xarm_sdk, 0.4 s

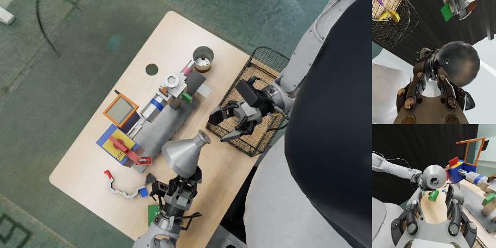R 229 -61 345, 49 87 -4, 80 -47 -37, 60. L 235 48 266, 16 -99 0, 76 12 64, 3. Camera 220 101 1107, 11 -17 -98, -84 -54 0
right.set_servo_cartesian([229.5, -61.2, 345.0, -95.9, -68.2, -23.8])
right.set_gripper_position(426)
left.set_servo_cartesian([234.7, 48.4, 266.2, 90.0, 50.4, 9.0])
left.set_gripper_position(24)

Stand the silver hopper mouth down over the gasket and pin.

right.set_servo_cartesian([237.0, -37.8, 344.5, -91.4, -68.2, -28.4])
right.set_gripper_position(431)
left.set_gripper_position(0)
